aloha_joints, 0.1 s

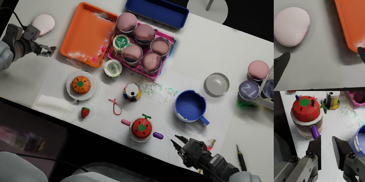R joints -88 53 12 110 -3 -14 -39, 252 -54 161, 28 67 -69, 93 -38 0, 20. L joints 42 -23 35 -65 -73 9 10, 429 532 72, 49 -8 -87, -13 -99 2, 100. Camera 141 41 1317, 19 7 -98, 36 -93 0
[0.732, -0.405, 0.611, -1.129, -1.282, 0.161, 0.183, 0.99, -1.540, 0.916, 0.207, 1.913, -0.054, -0.246, -0.681, 0.20]

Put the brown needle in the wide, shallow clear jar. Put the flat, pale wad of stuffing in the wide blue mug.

[0.686, -0.448, 0.594, -1.038, -1.297, 0.206, 0.196, 1.00, -1.479, 0.938, 0.151, 1.939, -0.084, -0.305, -0.708, 0.19]
